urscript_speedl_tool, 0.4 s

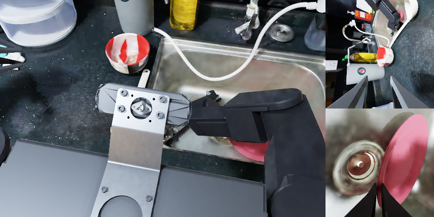R 219 843 455, 62 78 1, 78 -62 -2, 8. L -325 464 432, 91 35 22, -27 91 -30, 35. Camera 660, 0 84 54, 100 0 0

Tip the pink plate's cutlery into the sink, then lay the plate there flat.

speedl(in_tool([0.000, -0.013, 0.011, 0.00, 0.01, 0.01]), a=5) # right
rq_move(188) # right
speedl(in_tool([0.000, 0.000, 0.000, 0.00, 0.00, 0.00]), a=5) # left
rq_move(164) # left
